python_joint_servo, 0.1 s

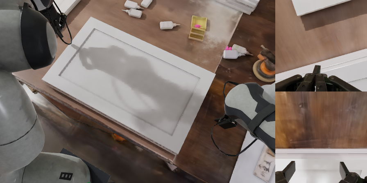R joints 4 2 14 -141 29 145 86, 469 -99 155, 1 29 -96, -100 3 -1, 87. L joints 25 27 15 -108 -15 128 -23, 484 655 111, -2 -12 -99, 95 -32 2, 1. Camera 106 56 955, 33 18 -93, 47 -88 0
right.servo_j([0.074, 0.028, 0.238, -2.455, 0.507, 2.536, 1.495])
right.gripper.move(0.087)
left.servo_j([0.431, 0.479, 0.260, -1.884, -0.261, 2.230, -0.408])
left.gripper.move(0.001)

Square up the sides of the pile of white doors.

right.servo_j([0.069, 0.011, 0.235, -2.480, 0.524, 2.530, 1.463])
right.gripper.move(0.088)
left.servo_j([0.402, 0.499, 0.215, -1.827, -0.226, 2.209, -0.366])
left.gripper.move(0.000)
